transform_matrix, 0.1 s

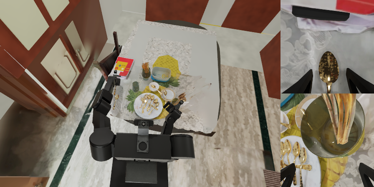R 373 -239 119, 60 -3 -80, -52 -78 -36, 99. L 662 265 29, 40 -4 -91, -7 -100 1, 52. Camera -132 13 1248, 49 1 -87, 4 -100 1
right matrix: 0.609 -0.519 0.600 0.373 -0.631 -0.776 -0.030 -0.239 0.481 -0.360 -0.799 0.119; gripper: 0.099
left matrix: 0.913 -0.072 0.402 0.662 -0.064 -0.997 -0.035 0.265 0.404 0.007 -0.915 0.029; gripper: 0.052

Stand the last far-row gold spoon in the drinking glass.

left matrix: 0.915 -0.074 0.396 0.663 -0.071 -0.997 -0.023 0.266 0.396 -0.007 -0.918 0.020; gripper: 0.053
